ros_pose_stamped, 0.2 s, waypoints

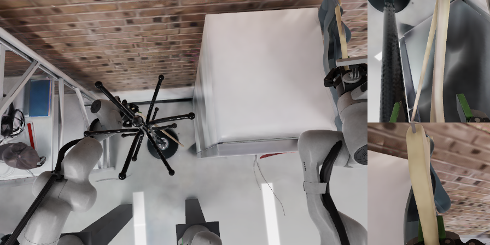R 641 -783 1684, 82 -28 -50, 0 -87 50, 14. L 649 -11 957, -3 -40 -91, 90 -41 15, 63. Camera 380 -268 2419, 15 -1 -99, -7 -100 0
right_pose: {position: {x: 0.6414, y: -0.7832, z: 1.6840}, orientation: {x: 0.857, y: 0.121, z: 0.447, w: 0.226}}
right_gripper: {position: 0.0137}
left_pose: {position: {x: 0.6487, y: -0.0108, z: 0.9569}, orientation: {x: 0.830, y: 0.517, z: -0.123, w: 0.167}}
left_gripper: {position: 0.0627}

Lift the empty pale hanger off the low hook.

right_gripper: {position: 0.0004}
left_pose: {position: {x: 0.6494, y: -0.0106, z: 0.9538}, orientation: {x: 0.830, y: 0.518, z: -0.121, w: 0.166}}
left_gripper: {position: 0.0633}
